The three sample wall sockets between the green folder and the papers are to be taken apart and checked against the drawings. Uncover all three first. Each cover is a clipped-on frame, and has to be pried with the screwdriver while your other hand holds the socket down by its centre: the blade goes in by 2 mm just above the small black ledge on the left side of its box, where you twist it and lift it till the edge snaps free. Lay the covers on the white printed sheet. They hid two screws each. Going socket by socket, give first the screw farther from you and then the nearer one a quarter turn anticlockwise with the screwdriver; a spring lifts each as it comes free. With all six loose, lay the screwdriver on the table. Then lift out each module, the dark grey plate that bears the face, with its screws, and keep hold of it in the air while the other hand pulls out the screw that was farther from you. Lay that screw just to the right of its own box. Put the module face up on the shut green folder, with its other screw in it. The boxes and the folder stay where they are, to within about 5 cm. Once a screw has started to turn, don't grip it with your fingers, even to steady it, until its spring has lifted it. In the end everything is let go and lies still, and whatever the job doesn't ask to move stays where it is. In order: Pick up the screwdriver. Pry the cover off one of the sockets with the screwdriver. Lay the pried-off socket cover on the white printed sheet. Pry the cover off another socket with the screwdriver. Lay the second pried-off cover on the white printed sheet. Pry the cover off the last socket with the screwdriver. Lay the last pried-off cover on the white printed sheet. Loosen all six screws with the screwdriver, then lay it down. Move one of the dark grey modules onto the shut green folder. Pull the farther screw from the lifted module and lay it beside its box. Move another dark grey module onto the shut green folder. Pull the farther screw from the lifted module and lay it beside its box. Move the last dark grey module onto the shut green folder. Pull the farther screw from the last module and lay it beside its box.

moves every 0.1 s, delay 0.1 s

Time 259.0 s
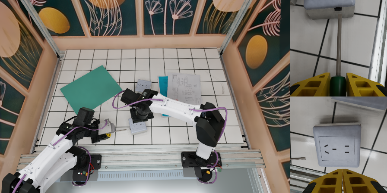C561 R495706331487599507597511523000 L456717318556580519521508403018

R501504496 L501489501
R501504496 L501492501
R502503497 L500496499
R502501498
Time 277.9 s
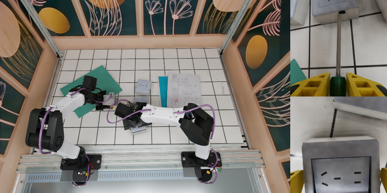C561 R491721333496597524597498523088 L458715359560578518494527404018

R500499500500500500492
R500500500500500499495
R500500500500500499495
R500489500500500500506
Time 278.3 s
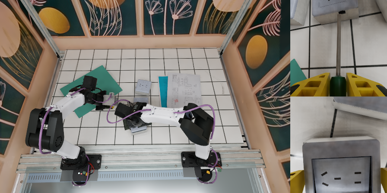C561 R491721333496597524597498523086 L458715359560578518494527404018

R499479501
R503461502
R507444503501501500500
R523450508501503500500
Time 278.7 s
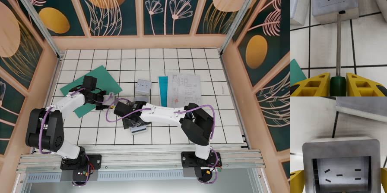C561 R490717333496597524597498523086 L458715359560578518494527404018

R540461512502504500500
R552473515502505499500
R541484508501503498500
R539490506501502498500
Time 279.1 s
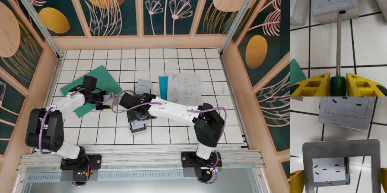C561 R499708339496596527599500517086 L458715359560578518494527404018

R539493508501502499500
R546492511502503500500
R533489512503502502500
R529488512504501503500
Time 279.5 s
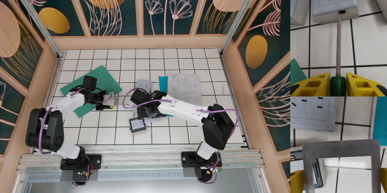C561 R512708342501597526599496512086 L458715359560578518494527404018

R531490512504501503500
R538492515504502503500
R529490513504502503500
R526490513504501504500
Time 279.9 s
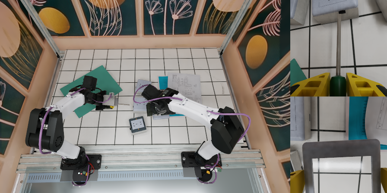C561 R524708346503596527600495507086 L458715359560578518494527404018

R527491514505501504500
R536492516505502504500
R526491512504501504500
R523491512504499504500
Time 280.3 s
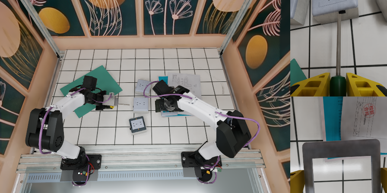C561 R535708350505596529600494501086 L458715359560578518494527404018

R525492513504499504500
R533494515504501505500
R524492511504500505500
R521492512505499506500
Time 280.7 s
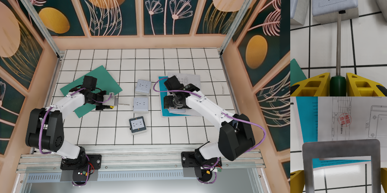C561 R546708355508595530600493496086 L458715359560578518494527404018

R522492514505499506500
R530493516505500506500
R521492513505499505500
R519493513506498505500
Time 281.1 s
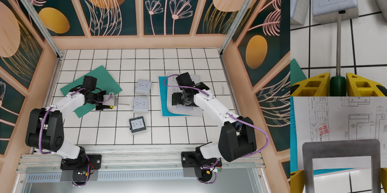C561 R559708359509595530599494490086 L458715359560578518494527404018

R522494515507498505500
R529496518507500505500
R526507517507500505500
R517519516507498505500
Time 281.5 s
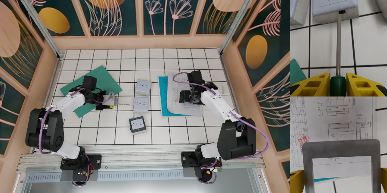C561 R568709362510594532599494487086 L458715359560578518494527404018

R506519512506496505500
R498522512505496505500
R493519513506496505500
R492521511506496505500
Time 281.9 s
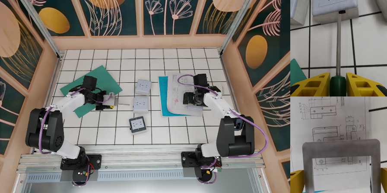C561 R572717363509594532599495486086 L458715359560578518494527404018

R493514510505497504500
R493510510506497504500
R493507511506498504500
R494509509505498504500
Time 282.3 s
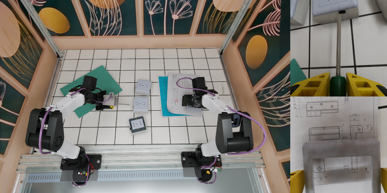C561 R572723364509594533599495487086 L458715359560578518494527404018

R494509507504498504500
R494507507504498504500
R494506507504498504500
R494506507504498504500
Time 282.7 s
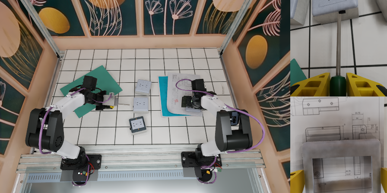C561 R572727364509594534599495487086 L458715359560578518494527404018

R494506506504498504500
R494504506503498504500
R494501506503498504500
R494500506503498504500
